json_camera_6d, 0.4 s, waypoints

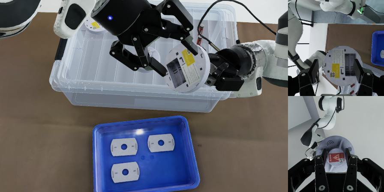R 98 -46 551, -76 21 -61, 58 63 -51, 44. L 60 -61 475, 71 53 46, -69 44 57, 69. Camera 910, -1 -50 -87
{"right": {"position": [0.098, -0.046, 0.551], "rotation": [-0.282, 0.746, 0.603, 0.583, 0.633, -0.510], "gripper": 0.044}, "left": {"position": [0.060, -0.061, 0.475], "rotation": [-0.097, 0.728, -0.679, -0.693, 0.440, 0.571], "gripper": 0.069}}

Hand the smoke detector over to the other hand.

{"right": {"position": [0.098, -0.046, 0.551], "rotation": [-0.283, 0.747, 0.601, 0.583, 0.632, -0.511], "gripper": 0.005}, "left": {"position": [0.081, -0.061, 0.494], "rotation": [-0.097, 0.733, -0.673, -0.689, 0.439, 0.577], "gripper": 0.070}}
